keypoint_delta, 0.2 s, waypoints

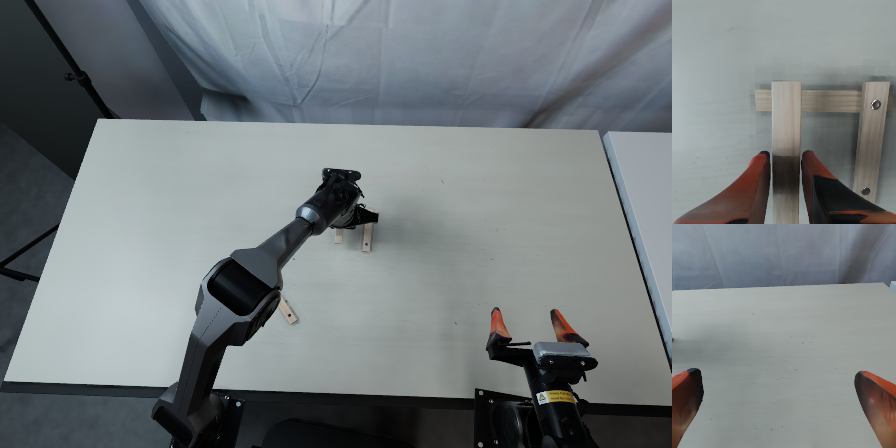R 339 696 127, 4 30 95, 100 6 -6, 99. L 6 822 376, 1 98 20, 99 1 -13, 18. Camera 872, -1 91 41, 100 1 0

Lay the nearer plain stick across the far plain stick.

R500500500 L496516502482500503517500499
